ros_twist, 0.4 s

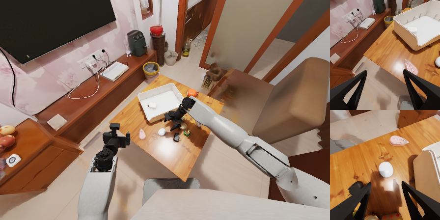R 481 36 64, -35 57 -74, 86 50 -1, 73. L 402 322 137, 79 8 -60, -2 -99 -15, 89. Base. Head 0 57. Camera 160 62 753, 55 0 -84, -1 -100 0

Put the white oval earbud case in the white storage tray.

right_twist: {linear: {x: 0.004, y: 0.011, z: -0.006}, angular: {x: 0.02, y: -0.02, z: 0.00}}
right_gripper: {position: 0.075}
left_twist: {linear: {x: 0.000, y: 0.000, z: 0.000}, angular: {x: 0.00, y: 0.00, z: 0.00}}
left_gripper: {position: 0.089}
cmd_vel: {linear: {x: 0.000, y: 0.000}, angular: {z: 0.000}}
head: {pan: 0.00, tilt: 0.00}
